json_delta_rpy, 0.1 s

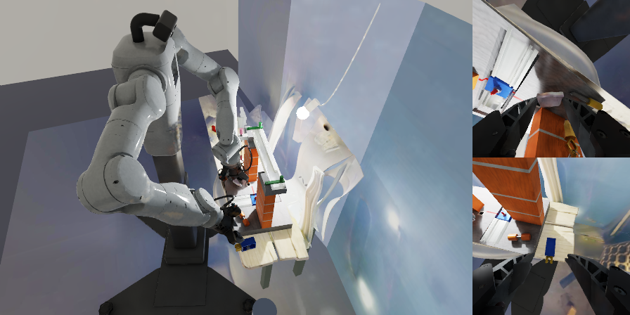R 270 -305 131, 51 21 -84, 39 -92 1, 60. L 274 -1 69, 17 19 -97, -74 67 1, 43. Camera 272 -894 1058, -1 73 -69, 100 1 0

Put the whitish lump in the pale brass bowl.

{"left": {"position": {"x": -6.2, "y": 9.5, "z": 3.3}, "rotation": {"roll": 2.4, "pitch": -0.8, "yaw": -3.9}, "grip": 0.00}}
